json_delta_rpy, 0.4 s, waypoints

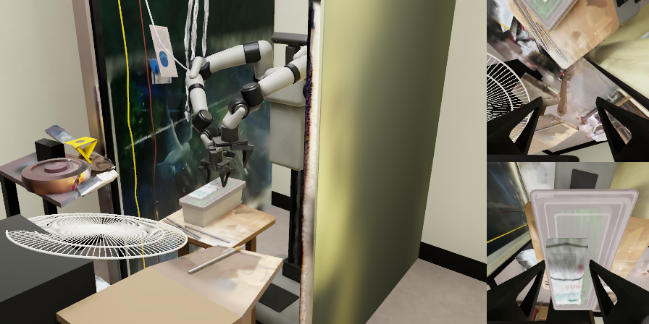R 352 -81 106, 0 0 -100, -16 99 0, 74. L 533 164 285, -1 0 -100, -83 55 0, 89. Camera 1645 1198 853, -71 -62 -34, -66 75 0

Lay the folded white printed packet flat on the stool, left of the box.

{"right": {"position": {"x": 1.0, "y": 0.1, "z": -0.2}, "rotation": {"roll": 0.0, "pitch": -0.2, "yaw": 0.1}, "grip": 0.21}, "left": {"position": {"x": -0.2, "y": -0.1, "z": -0.2}, "grip": 0.98}}
